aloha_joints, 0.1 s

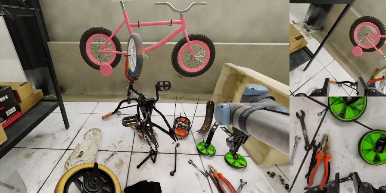R joints -99 -72 -129 -70 90 -24, 309 -513 163, 0 0 -100, 25 -97 0, 25. L joints -69 -66 -75 -74 75 -29, 444 283 736, 84 4 -55, 38 -76 52, 48. Camera -127 -11 705, 88 -15 -45, -17 -99 0
[-1.207, -1.150, -1.302, -1.295, 1.305, -0.501, 0.55, -1.727, -1.251, -2.244, -1.219, 1.573, -0.414, 0.29]

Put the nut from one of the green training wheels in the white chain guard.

[-1.207, -1.150, -1.302, -1.295, 1.305, -0.501, 0.55, -1.841, -1.425, -2.247, -1.042, 1.572, -0.560, 0.29]
